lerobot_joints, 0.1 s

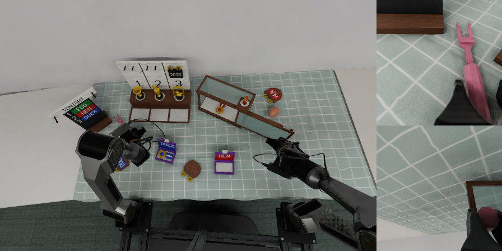R joints 28 73 -23 -56 34 -80, 245 -293 87, 50 -27 -82, 47 88 0, 20. L joints -12 113 -24 -57 -55 5, 331 367 21, 65 52 -56, 63 -78 0, 36. Camera 0 0 850, 39 10 -91, 2 -100 -9
{"right_j1.pos": 28.2, "right_j2.pos": 73.4, "right_j3.pos": -22.7, "right_j4.pos": -55.9, "right_j5.pos": 33.5, "right_j6.pos": -80.5, "right_grip.pos": 20, "left_j1.pos": -12.0, "left_j2.pos": 112.9, "left_j3.pos": -23.8, "left_j4.pos": -56.5, "left_j5.pos": -54.7, "left_j6.pos": 5.5, "left_grip.pos": 36}

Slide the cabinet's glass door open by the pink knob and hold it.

{"right_j1.pos": 28.2, "right_j2.pos": 73.4, "right_j3.pos": -22.7, "right_j4.pos": -55.9, "right_j5.pos": 33.5, "right_j6.pos": -80.5, "right_grip.pos": 0, "left_j1.pos": -21.0, "left_j2.pos": 103.6, "left_j3.pos": -20.8, "left_j4.pos": -68.0, "left_j5.pos": -52.6, "left_j6.pos": 12.7, "left_grip.pos": 36}
